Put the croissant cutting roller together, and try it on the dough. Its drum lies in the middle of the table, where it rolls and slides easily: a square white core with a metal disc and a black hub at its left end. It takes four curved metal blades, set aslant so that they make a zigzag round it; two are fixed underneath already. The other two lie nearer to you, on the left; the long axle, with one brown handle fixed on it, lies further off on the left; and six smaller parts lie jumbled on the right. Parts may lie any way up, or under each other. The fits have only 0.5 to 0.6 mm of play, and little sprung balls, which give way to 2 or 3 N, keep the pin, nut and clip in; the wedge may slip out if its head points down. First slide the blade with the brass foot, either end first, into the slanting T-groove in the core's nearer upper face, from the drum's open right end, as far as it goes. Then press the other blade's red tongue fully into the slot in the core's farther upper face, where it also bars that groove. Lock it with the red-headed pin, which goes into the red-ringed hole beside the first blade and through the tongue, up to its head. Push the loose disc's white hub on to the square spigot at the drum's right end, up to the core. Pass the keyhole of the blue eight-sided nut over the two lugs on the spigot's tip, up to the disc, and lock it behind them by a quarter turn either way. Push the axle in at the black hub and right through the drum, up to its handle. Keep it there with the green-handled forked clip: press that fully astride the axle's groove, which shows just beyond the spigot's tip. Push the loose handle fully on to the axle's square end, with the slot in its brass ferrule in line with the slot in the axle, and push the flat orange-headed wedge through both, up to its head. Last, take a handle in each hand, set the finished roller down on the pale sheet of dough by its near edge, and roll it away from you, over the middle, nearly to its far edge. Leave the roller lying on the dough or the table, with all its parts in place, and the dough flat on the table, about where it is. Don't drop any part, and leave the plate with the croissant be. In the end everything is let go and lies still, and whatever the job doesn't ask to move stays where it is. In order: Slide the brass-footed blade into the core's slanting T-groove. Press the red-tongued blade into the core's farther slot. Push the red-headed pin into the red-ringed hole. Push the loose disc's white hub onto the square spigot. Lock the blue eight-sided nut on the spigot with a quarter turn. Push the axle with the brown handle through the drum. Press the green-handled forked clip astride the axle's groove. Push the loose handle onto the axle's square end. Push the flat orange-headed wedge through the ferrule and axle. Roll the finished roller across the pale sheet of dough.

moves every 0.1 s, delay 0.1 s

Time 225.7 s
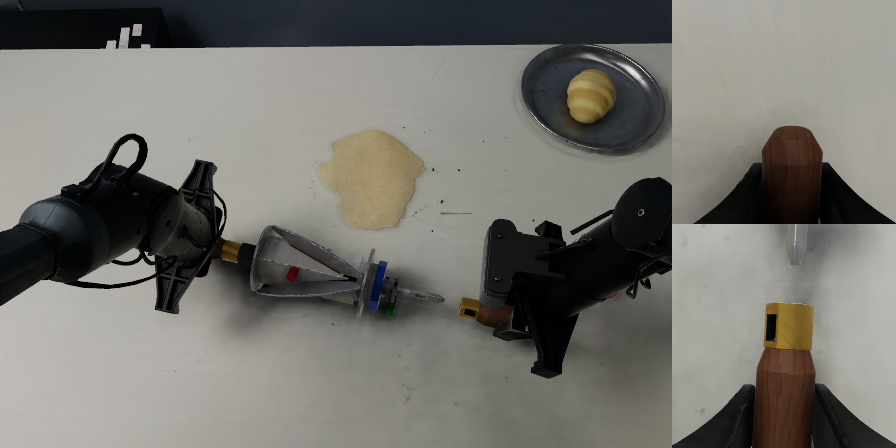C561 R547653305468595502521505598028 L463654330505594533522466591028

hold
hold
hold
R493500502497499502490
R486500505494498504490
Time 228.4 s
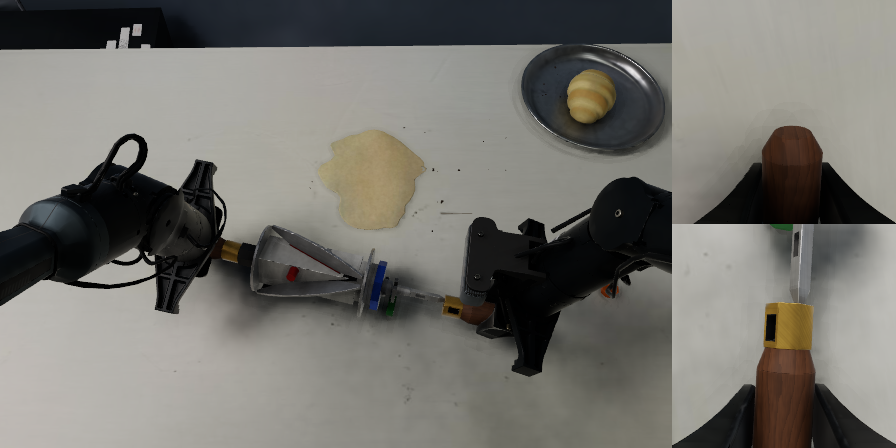C561 R542652306468595502521505598028 L463654330505594533522466592028

R499497503503500500490
R499498503
R499498503
R499498503
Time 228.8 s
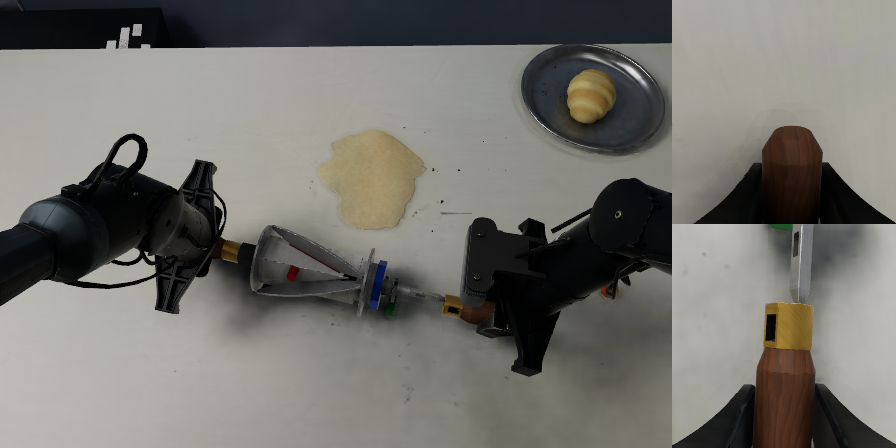C561 R543652306468595503521503598028 L463654330505594533522466592028

R499498502
R499498501
R499498501
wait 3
R503497503502500499490
R507495504503500499490
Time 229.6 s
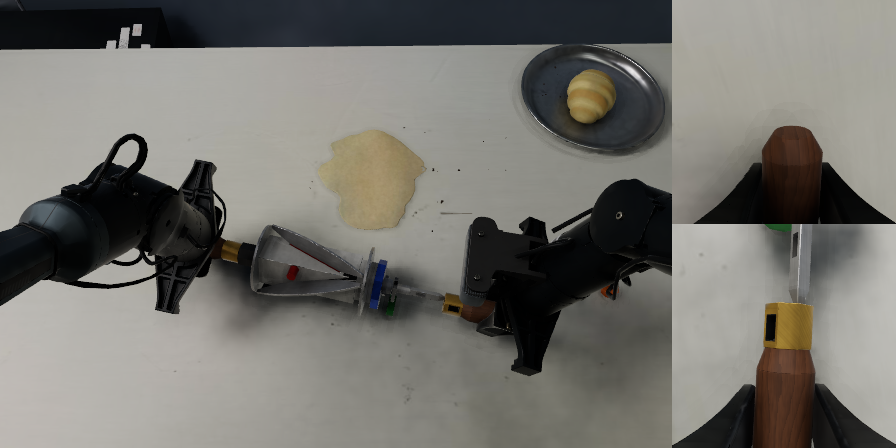C561 R543652307469595505521502598028 L463654330505594533522466592028

R507497504
R506500501
R507501500
R507501500
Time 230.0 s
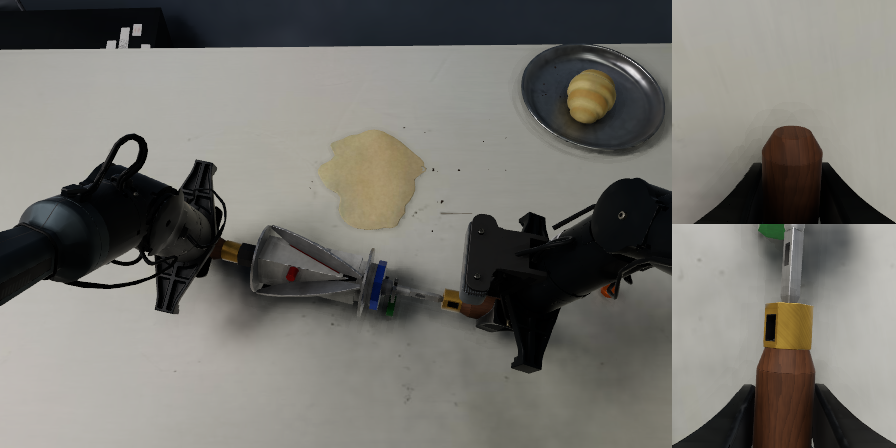C561 R542651307468595507520500598028 L463654330505594533522467592028

R507501501
R506501500
R506501500
R505502500
R503502499
R502503498
